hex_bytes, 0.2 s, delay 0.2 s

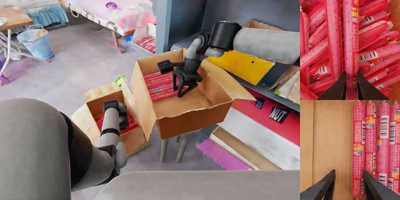R 104 378 407, -27 95 -15, -25 8 96, 39. L -163 708 459, 1 98 21, 98 -5 18, 14. Base. Camera 864, 0 72 69, 100 0 0

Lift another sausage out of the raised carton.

80F8077F17F78017F48D9800800800800800800FFF800800800
